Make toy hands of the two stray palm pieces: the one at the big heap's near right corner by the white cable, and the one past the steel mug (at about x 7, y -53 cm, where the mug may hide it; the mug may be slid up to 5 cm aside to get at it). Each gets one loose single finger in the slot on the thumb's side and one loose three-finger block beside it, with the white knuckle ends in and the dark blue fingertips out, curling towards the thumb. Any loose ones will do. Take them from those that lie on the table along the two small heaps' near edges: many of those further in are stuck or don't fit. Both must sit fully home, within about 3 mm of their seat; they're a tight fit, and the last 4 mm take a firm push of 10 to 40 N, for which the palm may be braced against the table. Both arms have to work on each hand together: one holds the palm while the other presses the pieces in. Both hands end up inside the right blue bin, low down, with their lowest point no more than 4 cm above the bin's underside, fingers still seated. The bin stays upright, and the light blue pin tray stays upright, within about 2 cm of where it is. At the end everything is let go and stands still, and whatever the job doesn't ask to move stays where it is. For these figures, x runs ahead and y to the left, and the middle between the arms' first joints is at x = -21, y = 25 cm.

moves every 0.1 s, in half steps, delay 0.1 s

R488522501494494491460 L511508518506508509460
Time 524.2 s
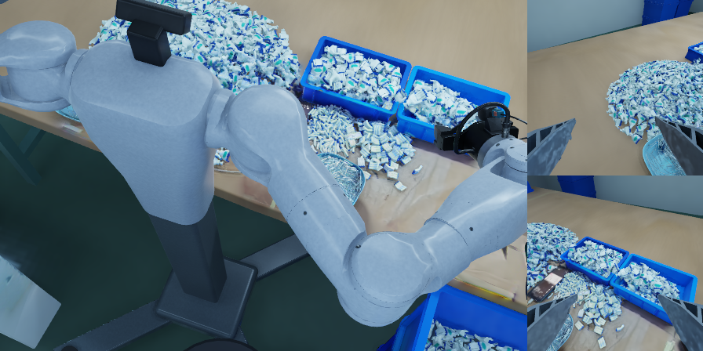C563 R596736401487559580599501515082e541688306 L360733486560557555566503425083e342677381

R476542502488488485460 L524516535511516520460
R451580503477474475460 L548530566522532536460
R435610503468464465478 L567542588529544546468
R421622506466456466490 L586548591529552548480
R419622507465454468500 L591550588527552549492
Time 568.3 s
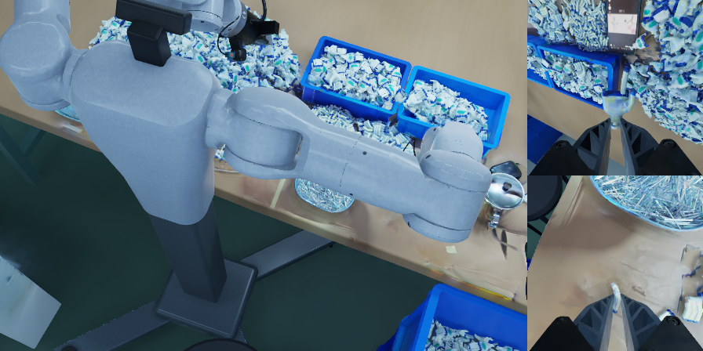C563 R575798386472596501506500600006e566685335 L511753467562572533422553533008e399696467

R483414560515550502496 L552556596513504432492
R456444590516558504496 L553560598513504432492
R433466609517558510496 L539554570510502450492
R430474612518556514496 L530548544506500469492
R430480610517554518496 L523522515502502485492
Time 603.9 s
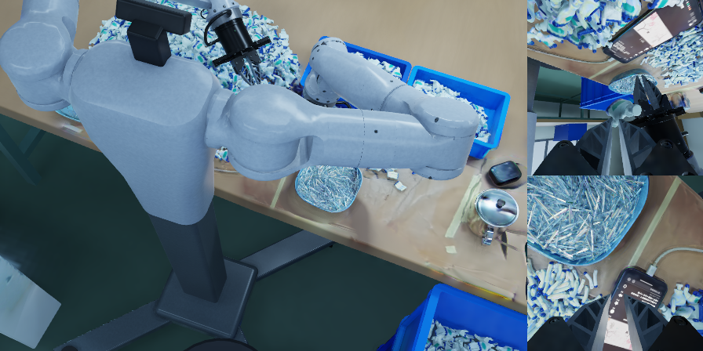C563 R528795424488598487402486486013e573699372 L500768439541552425589495545006e408695469

R525514510477500469500
R516526506486498479500
R505534503493498489500
R503524497497500495500e491496527
R502508499e496490516
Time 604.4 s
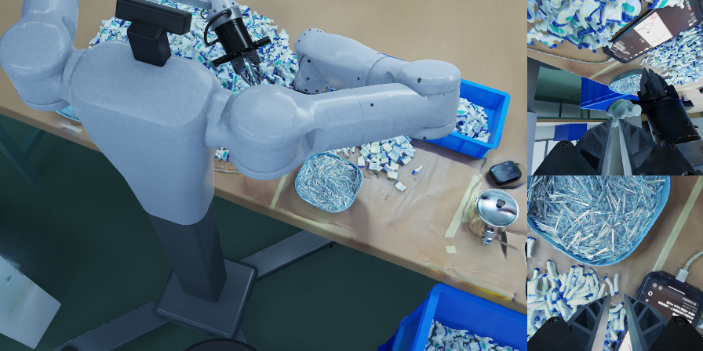C563 R530801424502597475401499488013e570698387 L500768439541552425589495545006e408695469

R505498505
R503498505
R503500503
R503500503
R503500503
R502500501
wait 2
R500482500
R500464500
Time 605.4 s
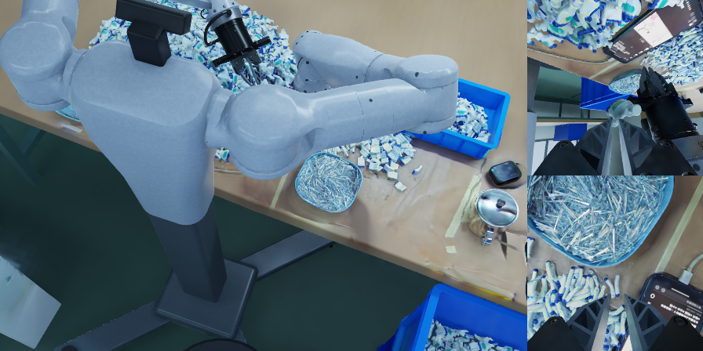C563 R531799425503597476401500487013e571697384 L500768439541552425589495545006e408695469

R487436506520512522500
R473416509540524541500
R465410507547534554500
R456414507546536558500
R454416506544536559500
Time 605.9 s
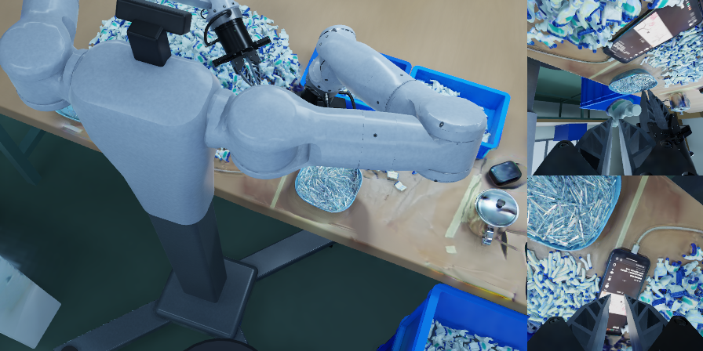C563 R521780429466594510406466500013e572694358 L500768439541552425589495545006e408695469

R452416506543536561500
R445424512540534564500
R441434513537530563500
R454476512520516536500
R468512511504506514500
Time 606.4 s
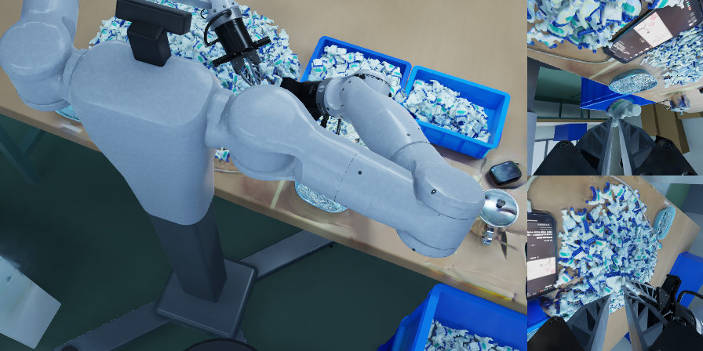C563 R507762434435557550434425501013e566693334 L500768439541552425589495545006e408695469

R479512508
R491508498
R499504498
hold
hold
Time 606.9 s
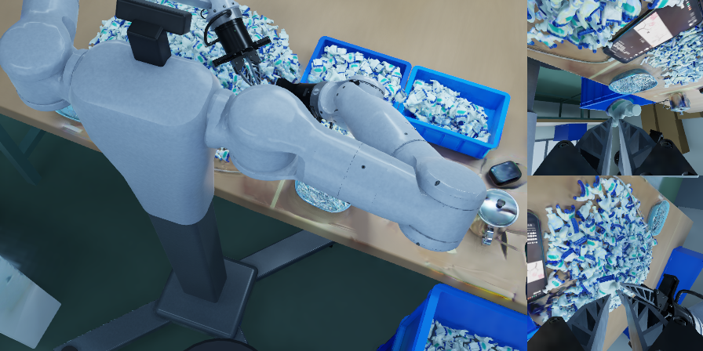C563 R505764435434556550436423501013e568693337 L500768439541552425589495545006e408695469

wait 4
R494504502499500498505
R488508503500500494505
R475516509500498492500
R467524515500498492500
R470520512
R477512506
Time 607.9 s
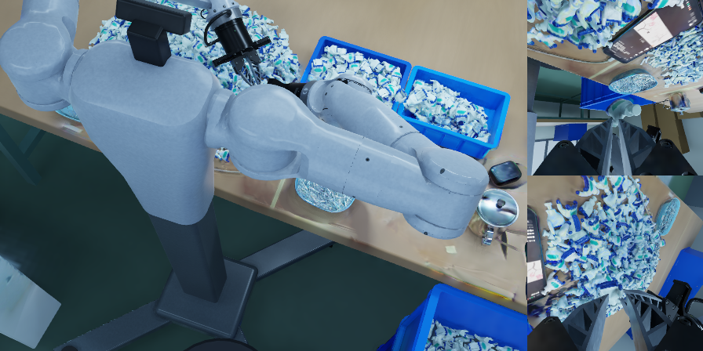C563 R500768438437560550431427501017e570694341 L500768439541552425589495545006e408695469

R488506503
R496504501
hold
hold
hold
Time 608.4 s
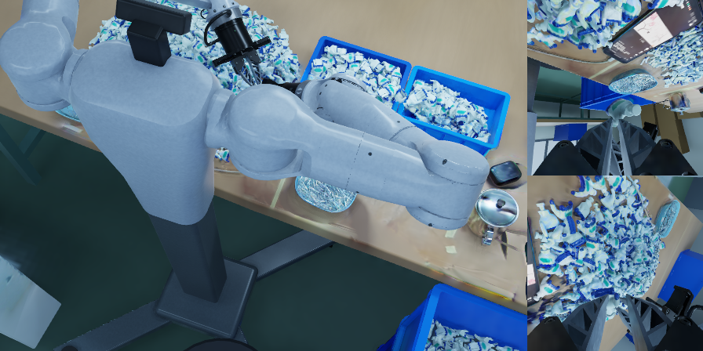C563 R499769438437560550432427501017e571694344 L500768439541552425589495545006e408695469

hold
R502502499502500501500
hold
R501502498501500502484
R502500499502500501484
R502500499502500499495
hold
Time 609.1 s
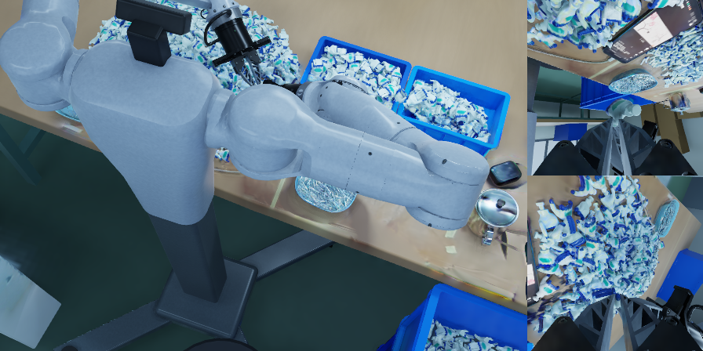C563 R499769438436558550432427500005e571694344 L500768439541552425589495545006e408695469

hold
hold
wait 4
L500502500500500500514
L500502500500500500510
L500500500500500500506
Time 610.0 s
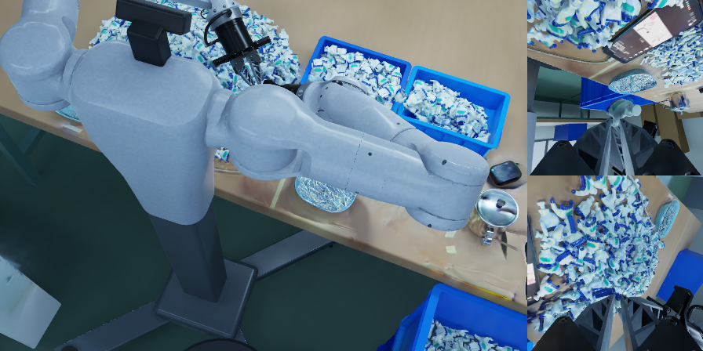C563 R499769438437559551432427500005e570694344 L500768440541552425589495545015e408695469

hold
hold
L500500500
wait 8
L496492507
R502500499 L490486515
L487480528
L486478535
